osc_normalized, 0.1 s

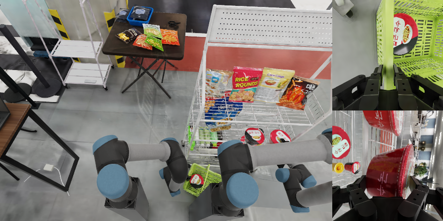R 393 -705 712, 93 11 -34, 34 6 94, 72. L 256 -135 188, -15 -35 -93, -36 -85 38, 17. Camera -165 48 1849, 56 2 -83, 6 -100 2

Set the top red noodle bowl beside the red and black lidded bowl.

[0.009, 0.001, -0.001, 0.006, 0.008, -0.002, 0.24, 0.000, 0.000, 0.000, 0.000, 0.000, 0.000, 1.00]
